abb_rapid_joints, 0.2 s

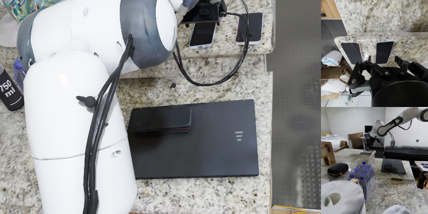R joints 2 35 -11 -88 9 145 -2, 786 -105 174, 36 -6 -93, 17 99 0, 87. Camera -144 -184 789, 69 21 -69, 6 -97 -24
MoveAbsJ [1.8,35.1,-11.2,-88.5,9.2,144.9,-2.2], vmax, fine, tool0;
g_MoveTo 87.3;

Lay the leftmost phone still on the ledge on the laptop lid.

MoveAbsJ [2.6,35.8,-11.2,-89.0,8.9,146.5,-1.2], vmax, fine, tool0;
g_MoveTo 87.8;
